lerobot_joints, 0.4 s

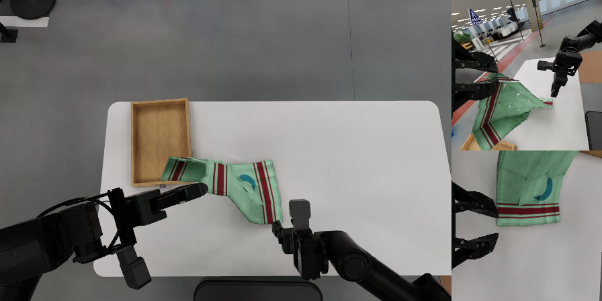R joints -26 -27 53 -110 -108 39 -87, 383 -37 60, 37 4 -93, 9 -100 0, 36. L joints -71 83 -61 -106 -10 -52 -37, 439 204 405, 37 -71 -60, 0 64 -77, 12. Camera 338 150 1099, 26 1 -97, 2 -100 0
{"right_j1.pos": -25.7, "right_j2.pos": -27.1, "right_j3.pos": 53.1, "right_j4.pos": -110.0, "right_j5.pos": -107.9, "right_j6.pos": 39.4, "right_j7.pos": -86.9, "right_grip.pos": 38, "left_j1.pos": -71.1, "left_j2.pos": 83.1, "left_j3.pos": -60.7, "left_j4.pos": -105.9, "left_j5.pos": -9.6, "left_j6.pos": -51.7, "left_j7.pos": -36.9, "left_grip.pos": 12}

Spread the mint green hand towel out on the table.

{"right_j1.pos": -27.5, "right_j2.pos": -26.4, "right_j3.pos": 55.8, "right_j4.pos": -105.1, "right_j5.pos": -104.6, "right_j6.pos": 38.6, "right_j7.pos": -81.6, "right_grip.pos": 38, "left_j1.pos": -71.1, "left_j2.pos": 83.1, "left_j3.pos": -60.7, "left_j4.pos": -105.9, "left_j5.pos": -9.6, "left_j6.pos": -51.7, "left_j7.pos": -36.9, "left_grip.pos": 0}
